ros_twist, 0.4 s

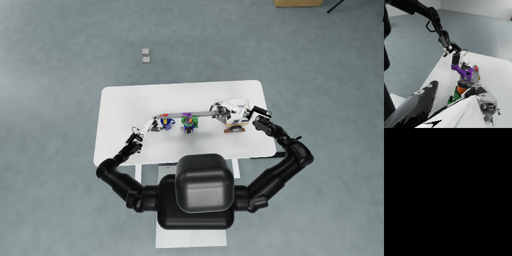R 415 -88 312, -30 91 -28, 94 34 9, 30, tips -17 118 199, -17 166 214, -29 117 165, -49 121 160, -70 124 156. L 464 201 62, 26 -93 -25, 96 27 0, 60, tips 18 91 206, 19 179 207, 30 114 158, 51 119 153, 72 125 149. Camera 2 26 1207, 35 -1 -94, 0 -100 1

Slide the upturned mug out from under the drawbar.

right_twist: {linear: {x: 0.000, y: 0.000, z: 0.000}, angular: {x: 0.00, y: 0.00, z: 0.00}}
right_gripper: {position: 0.036}
right_thumb: {thumb_x: 0.000, thumb_y: 0.000, thumb_z: 0.000}
right_index: {index_x: 0.000, index_y: 0.000, index_z: 0.000}
right_middle: {middle_x: 0.000, middle_y: 0.000, middle_z: 0.000}
right_ring: {ring_x: 0.000, ring_y: 0.000, ring_z: 0.000}
right_little: {little_x: 0.000, little_y: 0.000, little_z: 0.000}
left_twist: {linear: {x: -0.008, y: 0.012, z: 0.012}, angular: {x: 0.00, y: 0.00, z: 0.00}}
left_gripper: {position: 0.016}
left_thumb: {thumb_x: 0.000, thumb_y: 0.000, thumb_z: 0.000}
left_index: {index_x: 0.000, index_y: 0.000, index_z: 0.000}
left_middle: {middle_x: 0.000, middle_y: 0.000, middle_z: 0.000}
left_ring: {ring_x: 0.000, ring_y: 0.000, ring_z: 0.000}
left_little: {little_x: 0.000, little_y: 0.000, little_z: 0.000}
